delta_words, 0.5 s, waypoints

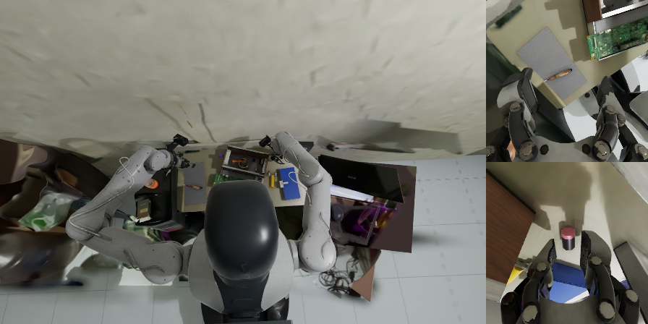R 186 1304 450, 0 100 -1, 76 0 65, 31. L -299 1074 349, 35 91 22, 85 -21 -48, 77. Camera 1280, -1 95 31, 100 2 0

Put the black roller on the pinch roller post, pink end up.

R right 1 down 15 tipaway 0 open 1 L right 0 open 1
